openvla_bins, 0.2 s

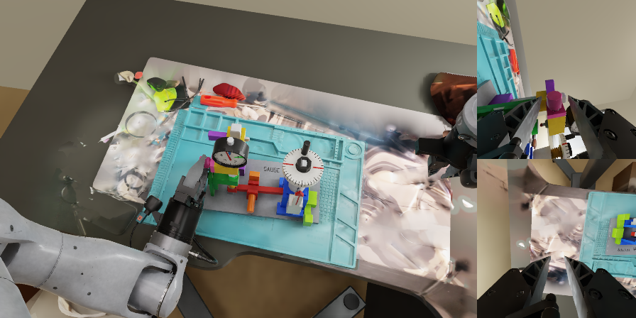R 367 28 691, 1 46 89, -99 -14 8, 22. L -61 10 737, 37 -89 27, -2 -30 -95, 43. Camera 790, 0 -48 -88

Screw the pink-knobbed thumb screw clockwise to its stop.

128 128 128 128 128 128 70 128 128 127 117 130 137 135
